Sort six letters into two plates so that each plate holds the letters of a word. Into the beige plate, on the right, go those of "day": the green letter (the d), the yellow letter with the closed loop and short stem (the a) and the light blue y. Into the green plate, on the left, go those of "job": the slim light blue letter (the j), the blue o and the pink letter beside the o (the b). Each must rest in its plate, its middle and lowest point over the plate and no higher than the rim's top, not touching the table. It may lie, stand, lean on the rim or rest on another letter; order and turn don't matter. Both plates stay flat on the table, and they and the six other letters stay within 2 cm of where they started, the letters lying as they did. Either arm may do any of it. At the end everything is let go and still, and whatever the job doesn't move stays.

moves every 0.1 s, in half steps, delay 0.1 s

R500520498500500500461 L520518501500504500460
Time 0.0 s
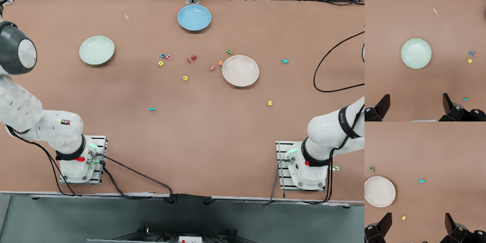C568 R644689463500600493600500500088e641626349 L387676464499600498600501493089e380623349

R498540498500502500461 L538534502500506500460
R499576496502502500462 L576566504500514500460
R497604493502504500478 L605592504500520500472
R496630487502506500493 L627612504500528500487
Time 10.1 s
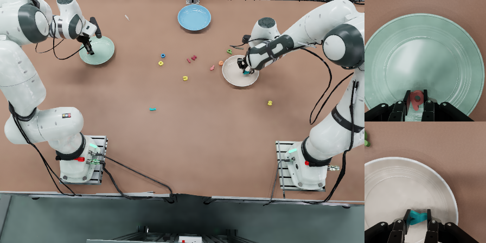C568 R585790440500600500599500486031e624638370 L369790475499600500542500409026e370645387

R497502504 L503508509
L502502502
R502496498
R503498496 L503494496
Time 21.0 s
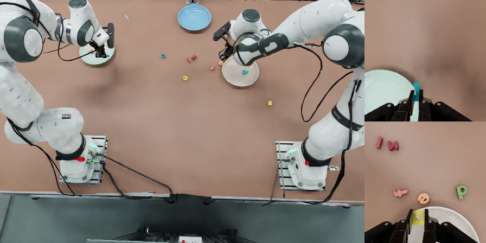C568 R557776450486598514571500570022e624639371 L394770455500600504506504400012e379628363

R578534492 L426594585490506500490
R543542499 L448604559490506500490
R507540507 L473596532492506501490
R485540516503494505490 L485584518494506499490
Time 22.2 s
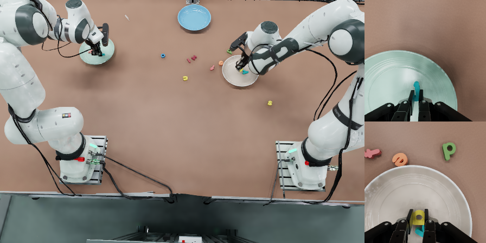C568 R576788444487599511572501570022e629640373 L383788468502600501505501400012e372641383

R473502532504496503490 L489520502
R478502525 L495516503
R487502516 L499510504
R495500507 L502504502
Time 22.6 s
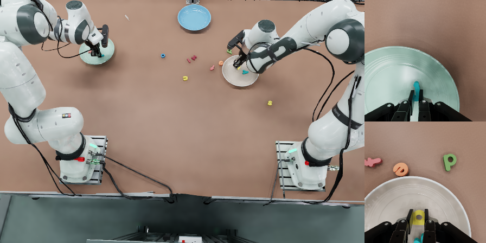C568 R572788448486598513570501571022e628641375 L381791468501600500504500400012e372642385

hold
R503496496 L500494500
R503494494 L498494498
R503496494 L499496496
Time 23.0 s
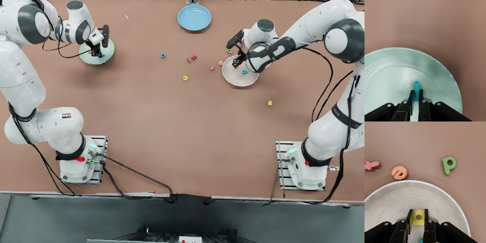C568 R572789449486598513570501571022e628642376 L381791469501600500503500400012e372643386

R503496494 L499496496
R503496494 L499496496
R505496495 L499496496
R505496495 L499496496
R507496495 L499496496
R505496495 L499496496
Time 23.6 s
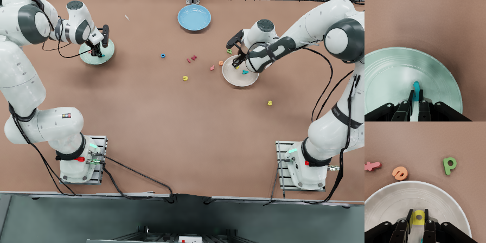C568 R571789449485598513570501571022e628642376 L381791469501600500503500400012e372643385

R505496495 L499496496
R503496494 L499496496
R503496496 L499496496
R503496496 L499498494
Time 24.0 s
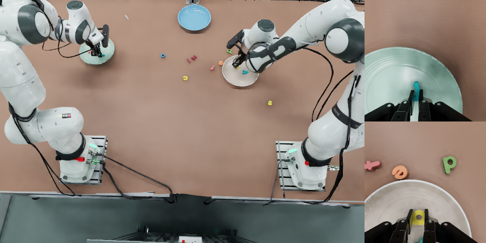C568 R572789449485598513570501571022e628642376 L381791469501600500503500400012e372643385

L499498494
L499500494
hold
hold
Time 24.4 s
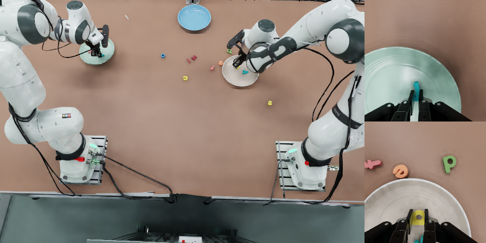C568 R572788448486598513570501571022e629642375 L381791469501600500503500400012e372642385

hold
hold
hold
R500500502500500500519 L500500502500500500514
R500500502500500500519 L500498502500500500514
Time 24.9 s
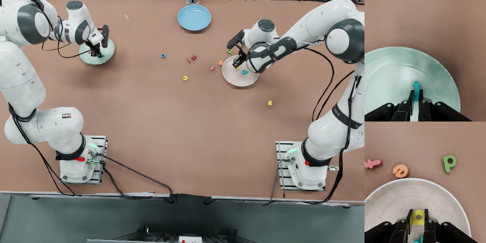C568 R572788448486598513570501571022e629642375 L381791468501600500503500400012e372642385

R500500502500500500519 L500498502500500500514
R500500502500500500512 L500498502500500500506
R500480502 L502474500
R500460502 L504450501
